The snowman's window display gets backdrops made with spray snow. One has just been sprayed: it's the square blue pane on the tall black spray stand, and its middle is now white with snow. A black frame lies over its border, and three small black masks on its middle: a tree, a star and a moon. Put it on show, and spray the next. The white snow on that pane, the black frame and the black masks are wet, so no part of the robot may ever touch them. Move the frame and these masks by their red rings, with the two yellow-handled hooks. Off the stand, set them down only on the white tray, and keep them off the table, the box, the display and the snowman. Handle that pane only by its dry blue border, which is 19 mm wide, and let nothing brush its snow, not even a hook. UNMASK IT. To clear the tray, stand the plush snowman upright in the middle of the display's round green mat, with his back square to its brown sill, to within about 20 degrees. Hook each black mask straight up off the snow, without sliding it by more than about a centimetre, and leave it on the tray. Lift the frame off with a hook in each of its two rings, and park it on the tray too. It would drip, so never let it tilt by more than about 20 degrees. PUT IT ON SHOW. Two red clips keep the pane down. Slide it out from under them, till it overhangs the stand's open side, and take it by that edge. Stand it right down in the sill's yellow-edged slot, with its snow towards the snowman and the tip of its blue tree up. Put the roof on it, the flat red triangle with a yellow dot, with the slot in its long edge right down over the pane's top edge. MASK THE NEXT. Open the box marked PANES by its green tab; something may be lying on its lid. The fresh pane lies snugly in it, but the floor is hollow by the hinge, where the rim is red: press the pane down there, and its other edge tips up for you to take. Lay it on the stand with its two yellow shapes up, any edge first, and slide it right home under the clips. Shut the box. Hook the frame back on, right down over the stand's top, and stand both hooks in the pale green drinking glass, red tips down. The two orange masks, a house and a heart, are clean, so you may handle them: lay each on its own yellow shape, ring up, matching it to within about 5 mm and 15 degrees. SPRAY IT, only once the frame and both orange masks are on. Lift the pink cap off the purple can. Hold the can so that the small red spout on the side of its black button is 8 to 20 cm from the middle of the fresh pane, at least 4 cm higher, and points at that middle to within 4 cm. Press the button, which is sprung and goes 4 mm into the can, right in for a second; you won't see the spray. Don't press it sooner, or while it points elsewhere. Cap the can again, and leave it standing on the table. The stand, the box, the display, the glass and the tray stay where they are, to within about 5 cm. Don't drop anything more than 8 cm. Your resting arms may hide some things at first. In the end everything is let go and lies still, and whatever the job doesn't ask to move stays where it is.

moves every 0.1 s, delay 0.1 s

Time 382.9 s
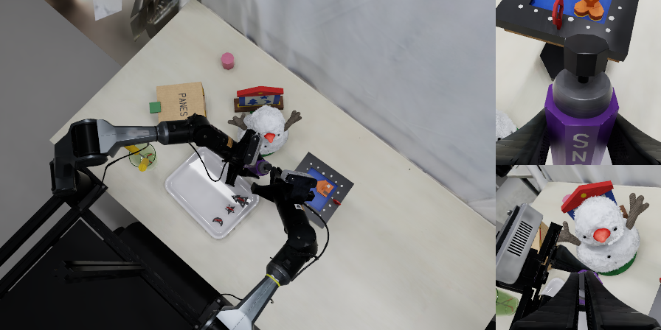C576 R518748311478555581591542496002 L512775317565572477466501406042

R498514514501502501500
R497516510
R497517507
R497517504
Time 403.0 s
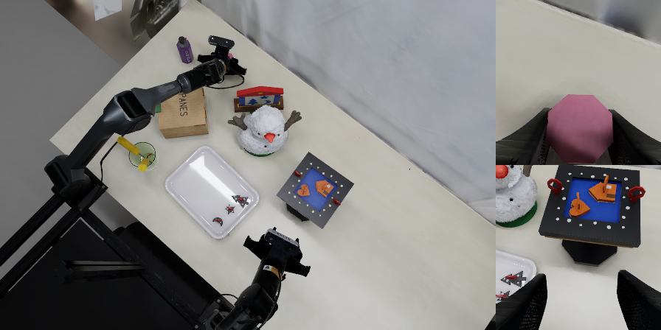C576 R523756270531571564590499457055 L486813424518577561596501470042

hold
L500486499
L500471499
L487458492498500502500
L476449486497500504500
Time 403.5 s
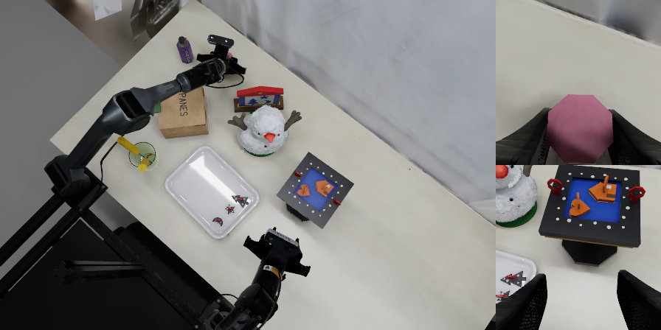C576 R523756270531571564590499457055 L485810423517577561596502471042

L466447482497501504500
L460452481496501503500
L456457481497502502500
L455458481498503500500
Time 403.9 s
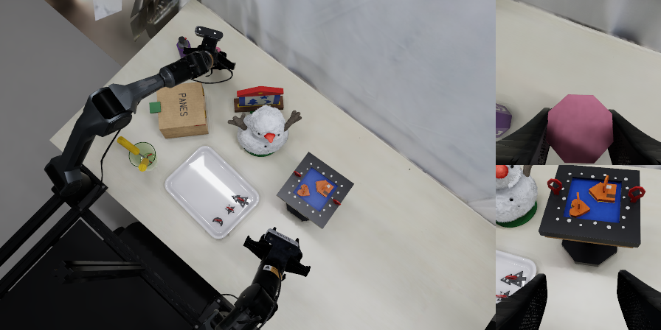C576 R523756270531571564590499457055 L473791417515580558595504469042

L457465488500503499500
L462472495501502497500
L467478499502502497500
L478486500502501498500
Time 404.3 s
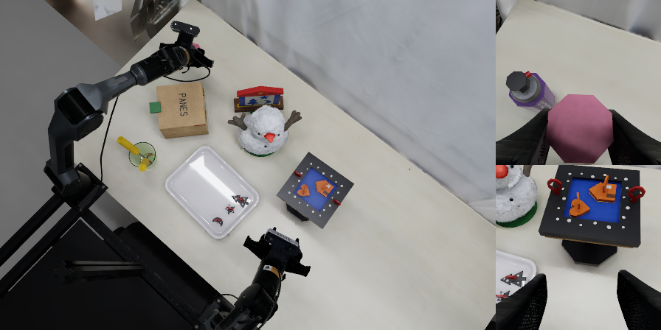C576 R523756270531571564590499457055 L460781414516580558595504468042

L483492503502501497500
L485497507502501497500
L486498507502501498500
L487498508
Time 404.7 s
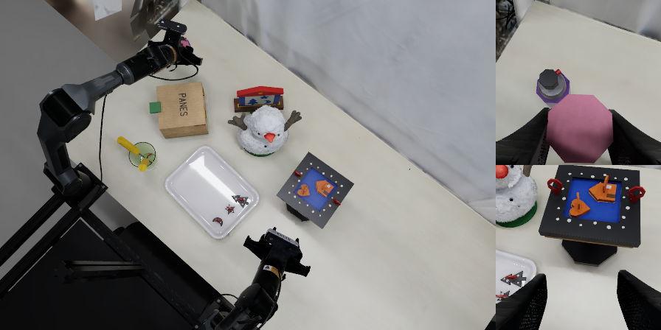C576 R523756270531571564590499457055 L453780415518579559595503468042

L490497506502500498500
L493497505502501497500
L494497504501501497500
L494497505
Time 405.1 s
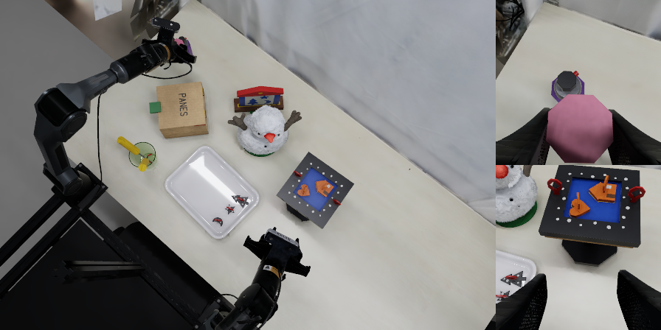C576 R523756270531571564590499457055 L448780417519578560595502468042

L494497504501500498500
L495497504
L497497502
L499496502
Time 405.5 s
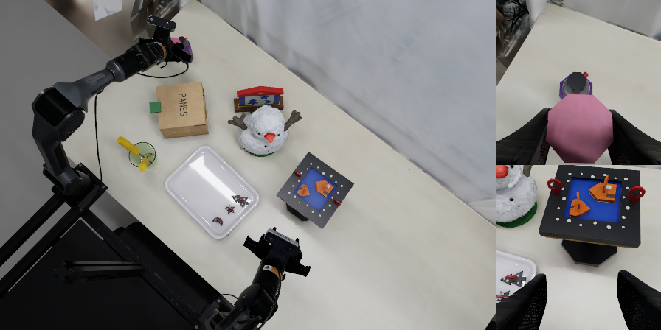C576 R523756270531571564590499457055 L446780418519578560595501469042

L501496501
L501496501
L501496501
L501496501
L501497501
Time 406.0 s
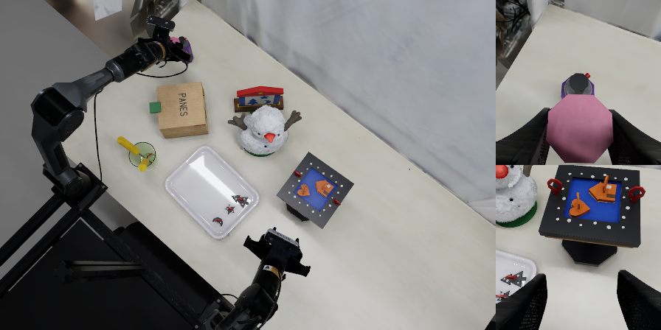C576 R523756270531571564590499457055 L446780418519577560595501468042

hold
hold
hold
L503500508
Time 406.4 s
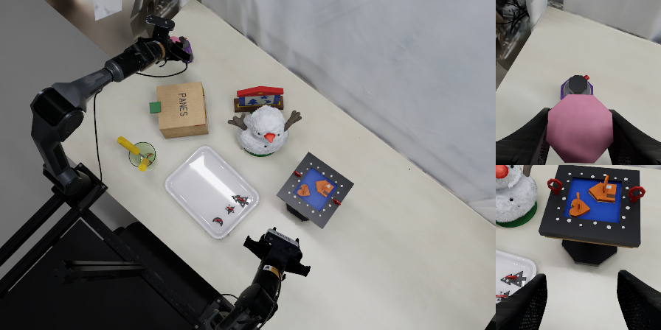C576 R523756270531571564590499457055 L446779418520577560595501468042

L506501515501500499500
L506501514
L506503515
L507503515501501499500
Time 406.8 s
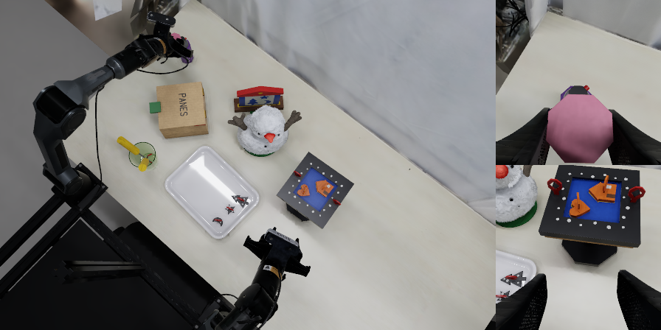C576 R523756270531571564590499457055 L447779421521576561595500468042

L507502516
L505502511
L505502510
L505502509
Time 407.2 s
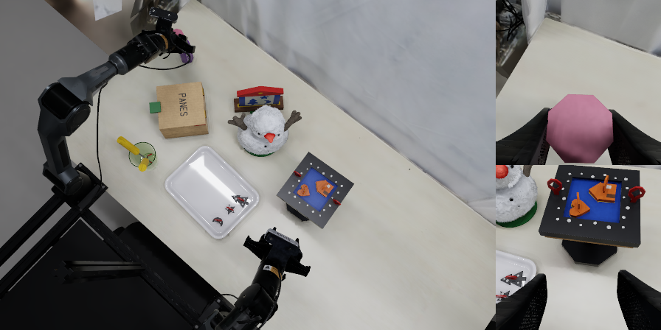C576 R523756270531571564590499457055 L449780425522576561594499467042

L505502510
L504502510500500499500
L504503510
L503503508
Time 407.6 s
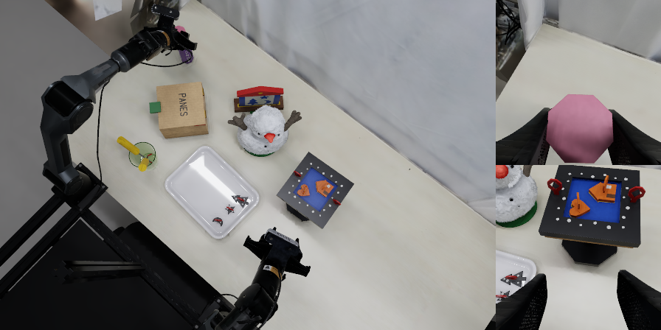C576 R523756270531571564590499457055 L450780428523575562594499467042

L502502506
L501502503
L501502502
L501503502
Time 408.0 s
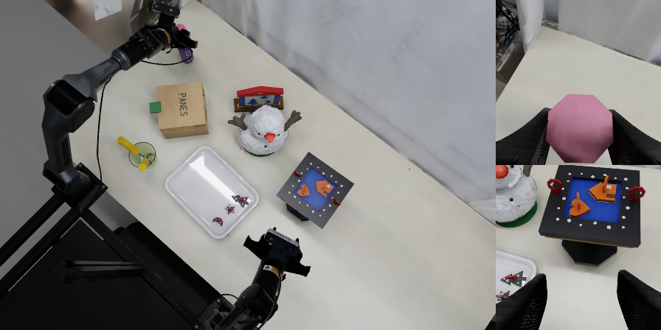C576 R523756270531571564590499457055 L451780429523575562594498466042

L501503502
L500502501
hold
hold
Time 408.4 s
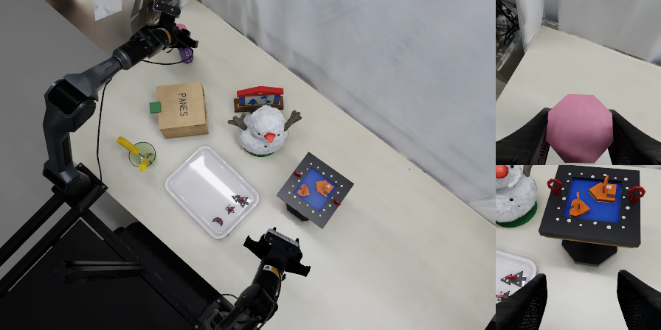C576 R523756270531571564590499457055 L451780429523575562594498467042

hold
L500504500
L500507500499500501500
L500510499
L500511499498500501500
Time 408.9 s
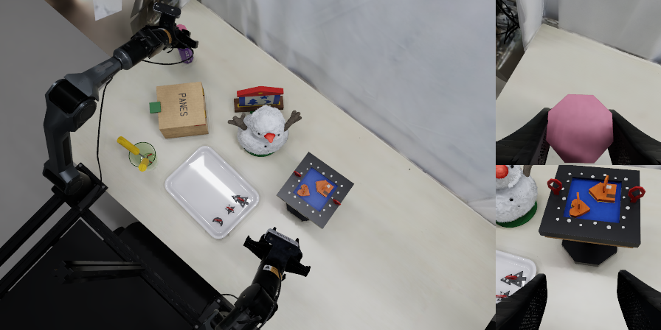C576 R523756270531571564590499457055 L451782429522576561594499467042

L500511499
L500512499498500501500
L499512499
L499512499498500501500
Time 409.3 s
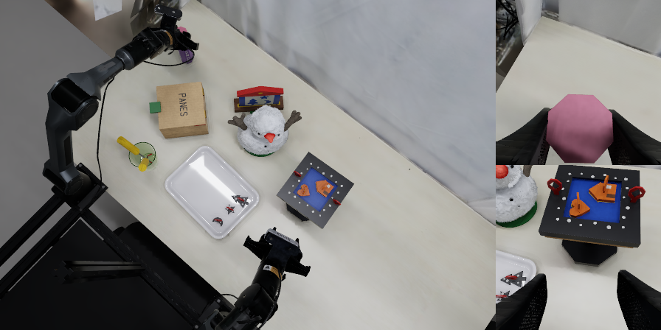C576 R523756270531571564590499457055 L451785429521577560594499467042

L499511500500500500500
L499511500
L499509499502500499500
L499509499
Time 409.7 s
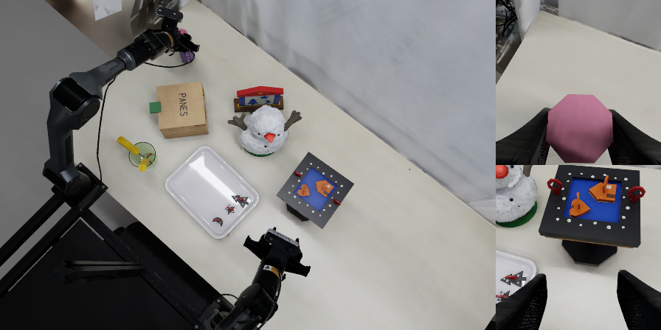C576 R523756270531571564590499457055 L451788429521578559594499467042

L499509499
L500509499
L500510499
L500508499
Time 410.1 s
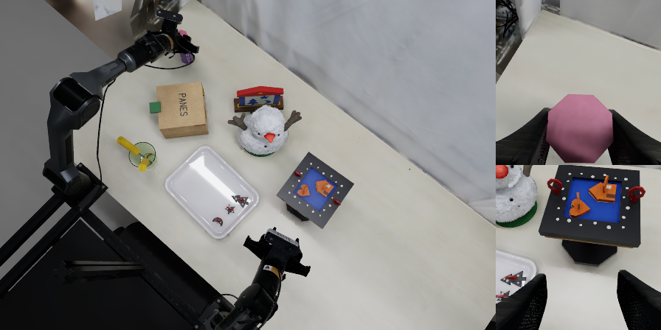C576 R523756270531571564590499457055 L450789430521577561595499467042

L500507498
L500505498
L500504499
L500503499
